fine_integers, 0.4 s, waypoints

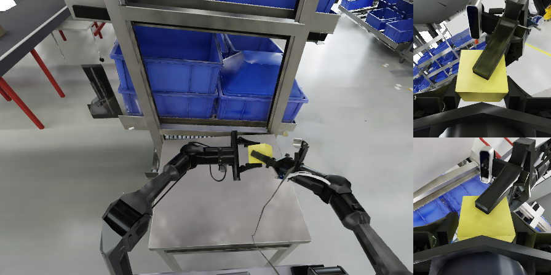R 316 -138 270, 69 69 -21, -36 58 73, 71. L 321 -125 272, 2 -100 -7, -88 2 -47, 55. Camera -83 36 814, 67 0 -74, -3 -100 -3
31643,-13755,27029,616,19400,11381,7063,32062,-12530,27244,9912,-16156,15276,5472

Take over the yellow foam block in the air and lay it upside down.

31744,-13681,27479,469,19348,11199,4754,32139,-12532,27100,9932,-16160,15256,4758
